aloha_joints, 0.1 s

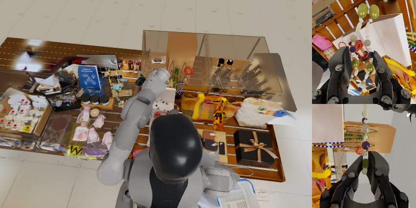R joints -76 -54 35 -131 -157 -18 46, 428 -28 439, 93 34 12, -15 7 99, 6. L joints 133 106 -100 -69 -160 57 -11, 537 123 448, 23 21 -95, 88 -46 11, 39. Camera -186 43 1491, 53 4 -85, 11 -99 2
[2.313, 1.858, -1.738, -1.201, -2.788, 0.992, -0.193, 0.31, -1.322, -0.940, 0.603, -2.284, -2.732, -0.323, 0.797, 0.05]

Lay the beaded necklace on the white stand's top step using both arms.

[2.328, 1.865, -1.733, -1.189, -2.797, 0.992, -0.184, 0.19, -1.324, -0.930, 0.606, -2.275, -2.727, -0.308, 0.791, 0.00]
